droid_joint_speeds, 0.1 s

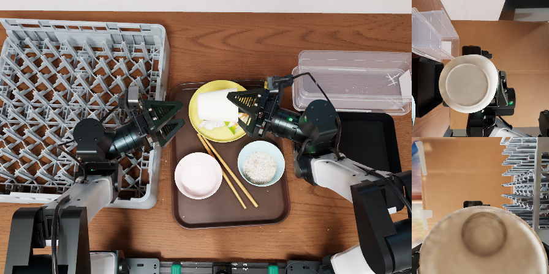R joints 16 99 38 60 -54 90, 356 -15 209, 35 94 -2, -2 -1 -100, 74. L joints 1 88 26 62 64 -90, 328 105 218, 45 -89 0, 0 0 100, 90. Camera 44 39 902, 32 1 -95, 1 -100 0

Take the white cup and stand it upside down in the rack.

[0.00, 0.01, 0.02, 0.00, 0.00, 0.00, 0.23, 0.00, 0.01, 0.00, 0.00, 0.00, 0.00, 0.00]
